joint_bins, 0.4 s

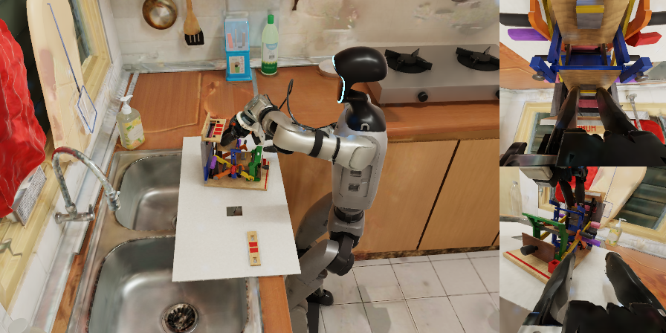R joints 16 -41 18 -20 16 -17 0, 281 -109 63, 89 45 10, 42 -89 19, 43. L joints -105 31 -86 18 26 -18 -68, 391 3 144, 64 4 -77, -6 100 0, 22. Camera 143 1033 919, 12 -76 -64, -99 -16 0

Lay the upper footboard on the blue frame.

128 128 128 128 128 128 128 154 127 125 127 133 128 126 129 0
